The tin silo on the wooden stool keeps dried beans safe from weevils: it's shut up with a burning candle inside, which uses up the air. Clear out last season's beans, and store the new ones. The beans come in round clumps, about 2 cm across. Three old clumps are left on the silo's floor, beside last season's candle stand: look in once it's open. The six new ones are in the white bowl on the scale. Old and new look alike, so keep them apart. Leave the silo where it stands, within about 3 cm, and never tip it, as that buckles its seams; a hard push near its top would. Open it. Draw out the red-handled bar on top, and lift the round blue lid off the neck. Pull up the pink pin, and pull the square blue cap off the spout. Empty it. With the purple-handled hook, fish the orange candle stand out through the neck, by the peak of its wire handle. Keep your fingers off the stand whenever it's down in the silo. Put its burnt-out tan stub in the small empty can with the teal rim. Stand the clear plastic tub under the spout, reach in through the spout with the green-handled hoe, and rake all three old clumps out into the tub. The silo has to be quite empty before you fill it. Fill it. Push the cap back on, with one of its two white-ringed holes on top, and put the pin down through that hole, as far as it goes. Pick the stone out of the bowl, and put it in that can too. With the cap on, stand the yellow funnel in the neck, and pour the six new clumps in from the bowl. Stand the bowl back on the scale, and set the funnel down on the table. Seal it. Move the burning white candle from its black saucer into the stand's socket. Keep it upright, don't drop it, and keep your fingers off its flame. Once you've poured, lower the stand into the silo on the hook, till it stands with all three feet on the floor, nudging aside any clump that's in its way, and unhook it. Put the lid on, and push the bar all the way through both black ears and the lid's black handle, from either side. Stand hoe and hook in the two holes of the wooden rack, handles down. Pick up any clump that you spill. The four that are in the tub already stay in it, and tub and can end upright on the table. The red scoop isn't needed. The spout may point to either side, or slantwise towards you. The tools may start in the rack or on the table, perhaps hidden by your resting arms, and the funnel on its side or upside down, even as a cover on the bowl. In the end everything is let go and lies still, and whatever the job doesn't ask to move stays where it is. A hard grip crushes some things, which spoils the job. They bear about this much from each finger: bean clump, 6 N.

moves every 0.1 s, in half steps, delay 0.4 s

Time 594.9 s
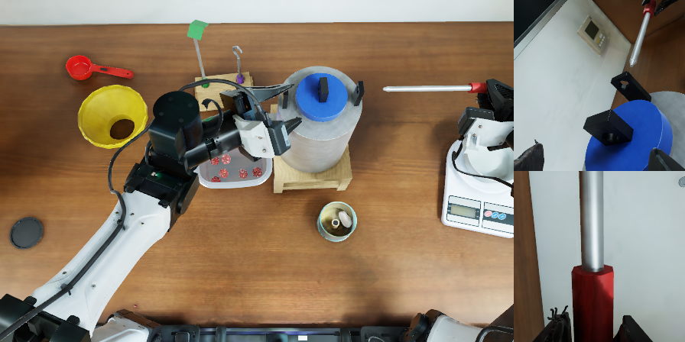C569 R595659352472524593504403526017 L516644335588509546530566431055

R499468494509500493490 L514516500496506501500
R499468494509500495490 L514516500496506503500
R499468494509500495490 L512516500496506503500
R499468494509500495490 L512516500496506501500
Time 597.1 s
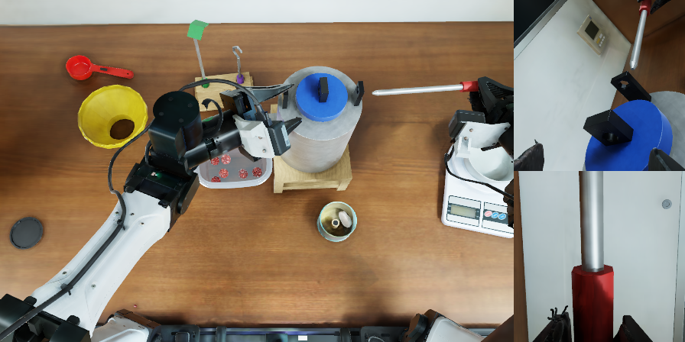C569 R592655351470520593500402521017 L516644335588509546530566431055

L506500497
L504496497
L502496500
L502496500
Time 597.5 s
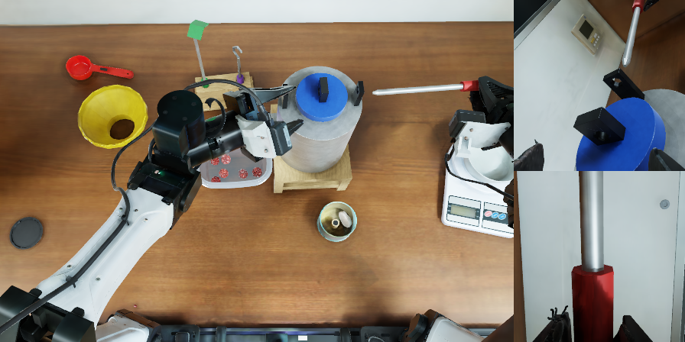C569 R592655351470520593500402521017 L517647336589510544528565429055

R500498500500504498490
R500498500500510498490 L502496500
R500498500502510498490 L502496500
R500502498500506500490
R500512498496504503490
R500518498495504505490
R500518498495504505490
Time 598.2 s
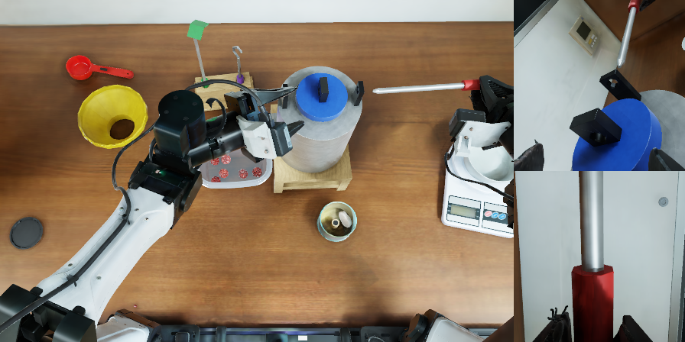C569 R592653351473519594498402519017 L517646335589510544527565429055

R497518496495504505490
R497516496494502503490
R497516496494502503490
R498514498
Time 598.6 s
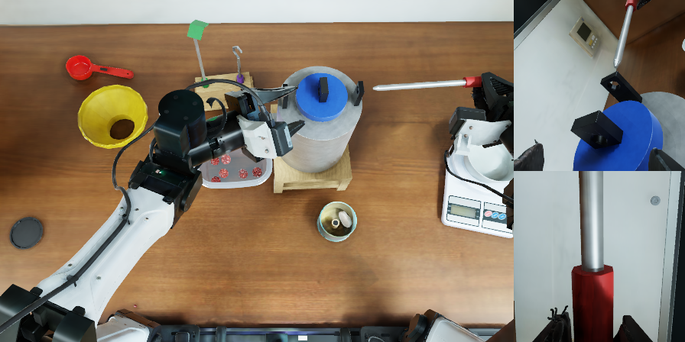C569 R592652351473518595498402518017 L517646335590510543527565429055

R498514498
R498514498
R498514498
R498514498
R495512497
R497510496
R498508498
R498506498
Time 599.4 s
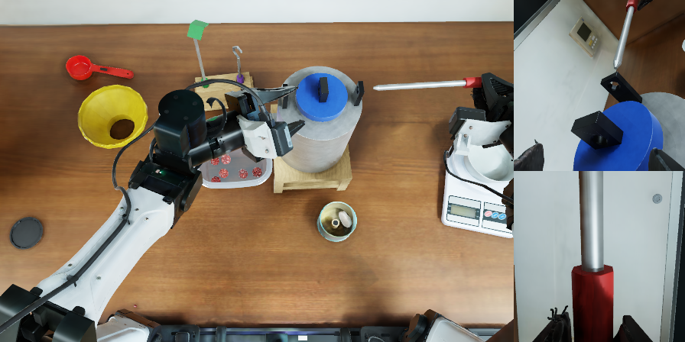C569 R593653351474519595499402519017 L517646335590510543527565429055

R498506498
R498506498
R498506498
R498506498
R500504498
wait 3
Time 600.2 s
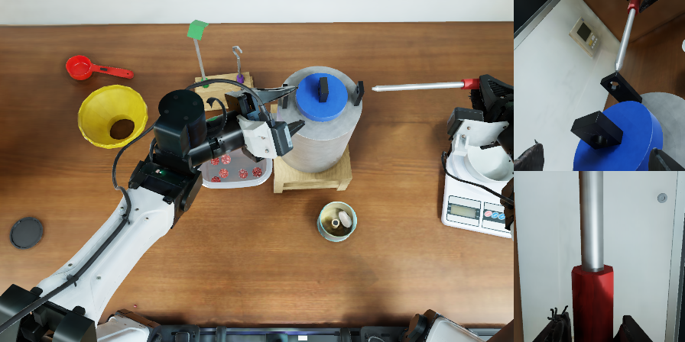C569 R592654351474520595499402520017 L517646335590510543527565429055

R494500499
R490500499
R484500498
R484500498
R488500500
R488498500
R488500500
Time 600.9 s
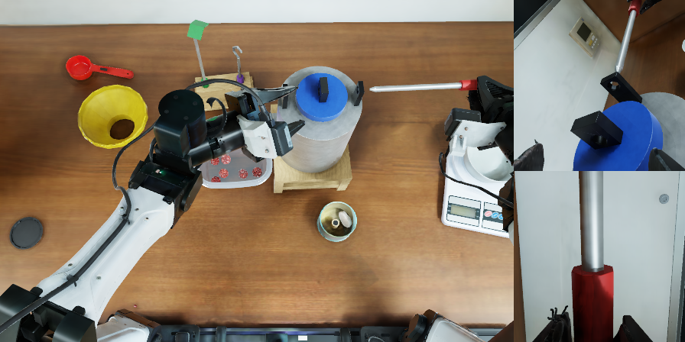C569 R591654351474520595499402521017 L517646335590510543527565429055

R488500500
R488500500
R486500500
R486498500
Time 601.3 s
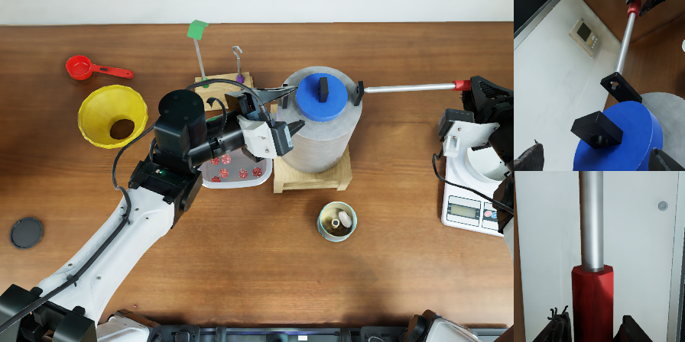C569 R588654350474520594499402520017 L517646335590510543527565429055

R486498500
R486498498
R486498500
R486498500502500500490
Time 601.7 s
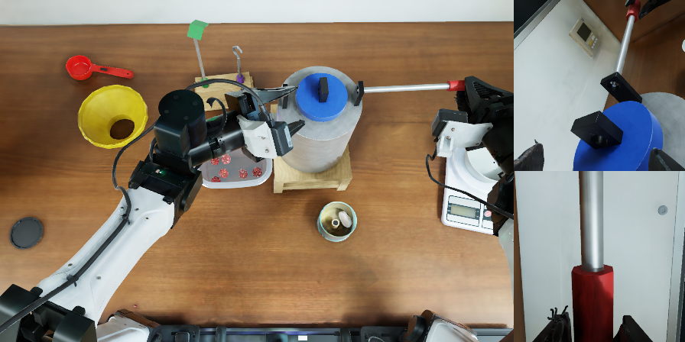C569 R586654350475520595499402521017 L517646335590510543527565429055

R484498498
R486498498
R484494500
R482494501
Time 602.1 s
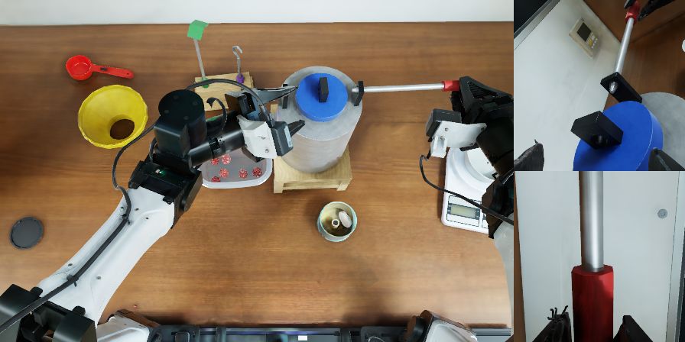C569 R583654350475520595499402521017 L517646335590510543527565429055

R482494501
R484496500
R482496501
R484496500
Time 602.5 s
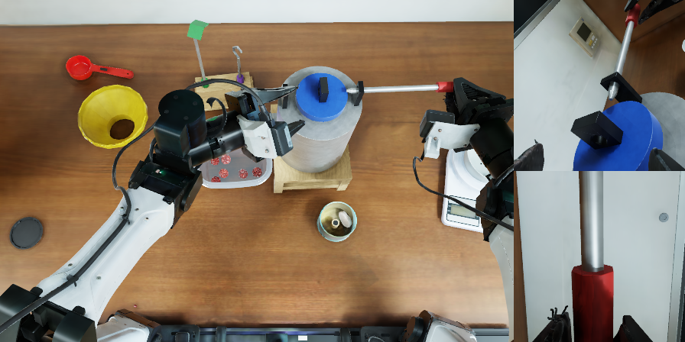C569 R581654350475521595499402521017 L517646335590510543527565429055

R484496500
R482496501
R484496500
R482496501
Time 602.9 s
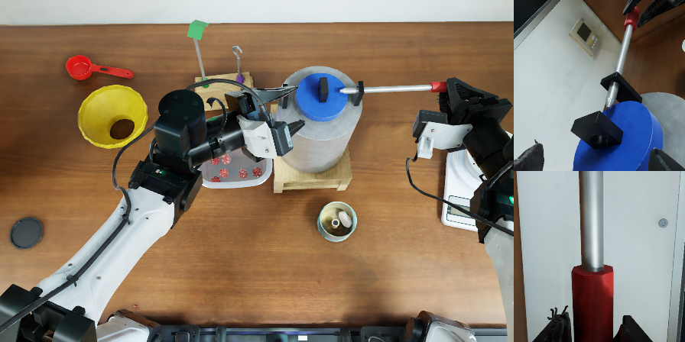C569 R578654350475521595499402521017 L517646335590510543527565429055

R482494501
R482494501
R484496500
R484496500
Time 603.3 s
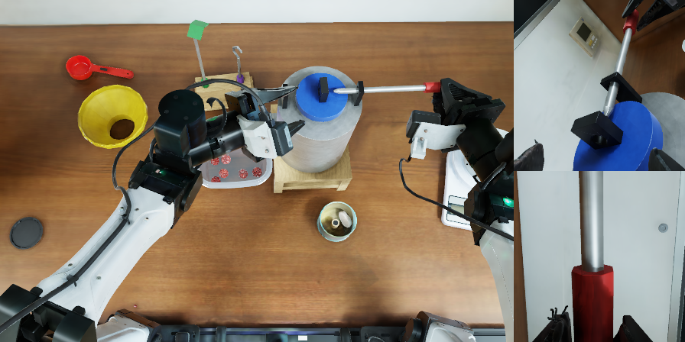C569 R576654350475521595499402521017 L517646335590510543527565429055

R484496500
R482494501
R482496501
R484496500
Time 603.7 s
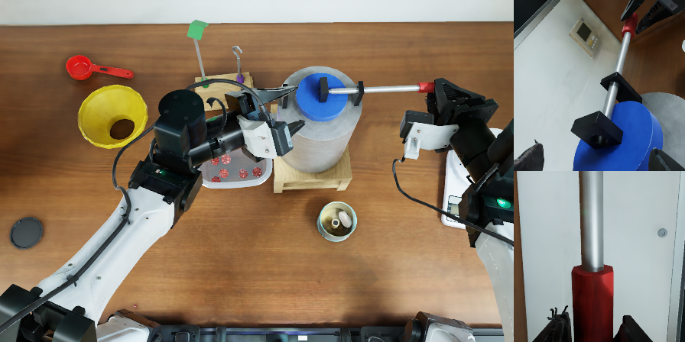C569 R573654349475521595499402521017 L517646335590510543527565429055

R484496500
R482496501
R482496501
R482496501
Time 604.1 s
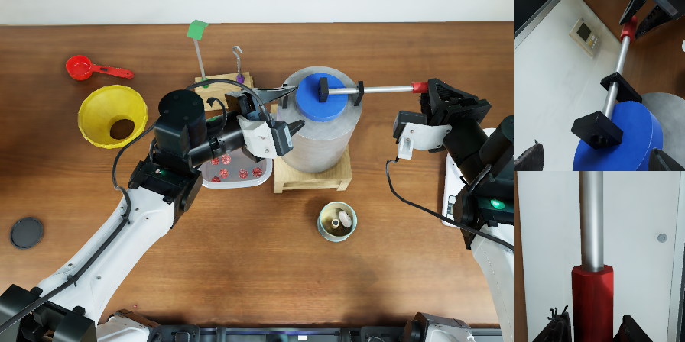C569 R571654349475521595499402521017 L517646335590510543527565429055

R482496499
R484496500
R482496501
R480496501
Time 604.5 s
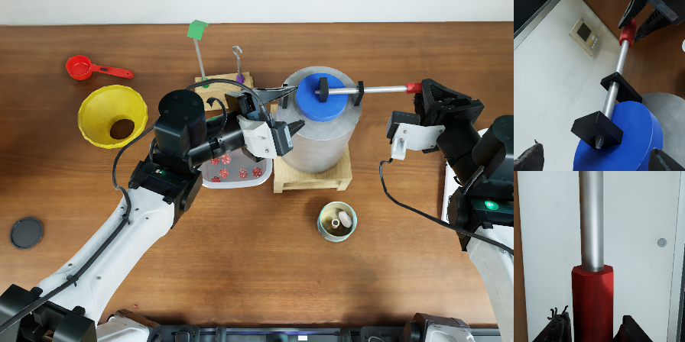C569 R568654349475521595499402521017 L517646335590510543527565429055

R482496501
R484496498
R482496499
R482494501
